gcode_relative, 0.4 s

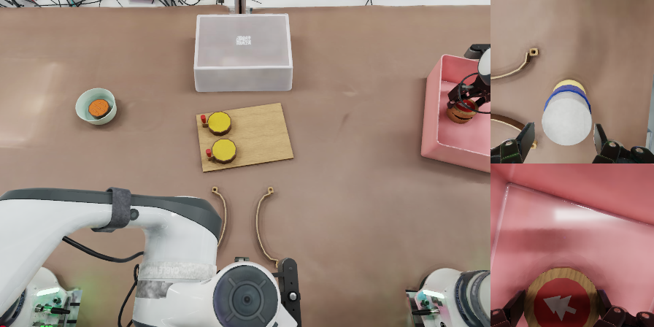R 551 -691 30, -2 1 -100, 4 -100 -1, 79. L 3 -2 161, 0 1 -100, -100 0 0, 66. Camera 19 -15 867, 37 1 -93, 0 -100 0

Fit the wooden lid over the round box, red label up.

T1 G91 G1 X-2.5 Y0.1 Z-1.8 A-0.4 B-3.0 C0.0 S78.1
T2 G91 G1 X0.0 Y0.0 Z0.0 A0.0 B0.0 C0.0 S66.4
